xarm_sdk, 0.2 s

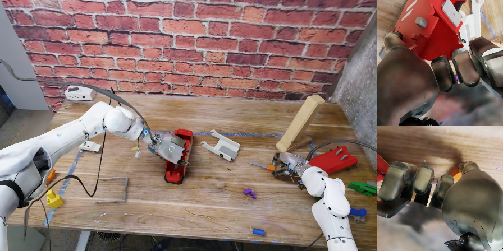R 611 -336 10, 16 41 -90, -93 36 -1, 20, tips 2 -146 243, 2 -174 245, 12 -136 156, 36 -137 150, 50 -146 133. L 589 66 80, 49 -7 -87, -13 -99 0, 73, tips -49 131 231, -50 220 227, -16 150 130, 6 152 125, 21 163 111. Camera 35 -25 880, 68 4 -74, 7 -100 0
right.set_servo_cartesian([610.6, -336.4, 10.3, -179.6, 26.0, -111.1])
right.set_gripper_position(174)
right.move_thumb(1.9, -146.1, 243.4)
right.move_index(2.1, -173.8, 245.0)
right.move_middle(12.1, -136.3, 155.8)
right.move_ring(36.1, -137.3, 149.7)
right.move_little(49.9, -145.9, 132.7)
left.set_servo_cartesian([588.9, 65.9, 79.6, 180.0, -29.8, -7.6])
left.set_gripper_position(648)
left.move_thumb(-49.4, 130.9, 231.4)
left.move_index(-50.4, 219.8, 227.1)
left.move_middle(-16.0, 150.0, 130.3)
left.move_ring(5.8, 151.7, 124.8)
left.move_little(20.9, 163.2, 111.0)

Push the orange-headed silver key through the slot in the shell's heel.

right.set_servo_cartesian([609.9, -336.6, 11.3, -179.7, 25.9, -111.2])
right.set_gripper_position(0)
left.set_servo_cartesian([589.0, 65.9, 79.6, 179.9, -29.7, -7.5])
left.set_gripper_position(264)
left.move_index(-50.3, 219.6, 227.1)
left.move_middle(-16.0, 149.9, 130.4)
left.move_ring(5.8, 151.7, 124.7)
